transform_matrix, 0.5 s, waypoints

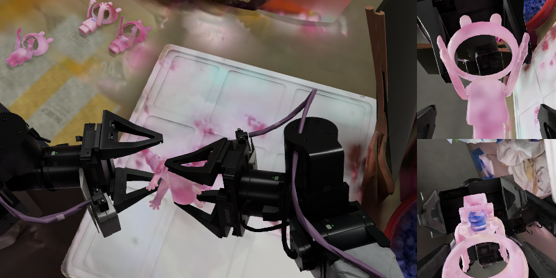R 264 85 240, -20 94 -26, -33 -32 -89, 59. L 280 132 229, 50 -86 -3, -24 -11 -96, 85. Camera 73 -49 814, 41 20 -89, 44 -90 0
right matrix: 0.922 -0.330 -0.204 0.264 0.095 -0.317 0.944 0.085 -0.376 -0.889 -0.261 0.240; gripper: 0.059
left matrix: -0.829 -0.242 0.505 0.280 -0.492 -0.113 -0.863 0.132 0.266 -0.964 -0.026 0.229; gripper: 0.085

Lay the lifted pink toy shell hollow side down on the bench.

right matrix: 0.921 -0.332 -0.204 0.263 0.095 -0.318 0.943 0.085 -0.378 -0.888 -0.261 0.240; gripper: 0.046
left matrix: -0.828 -0.243 0.505 0.280 -0.491 -0.120 -0.863 0.132 0.270 -0.963 -0.020 0.229; gripper: 0.061
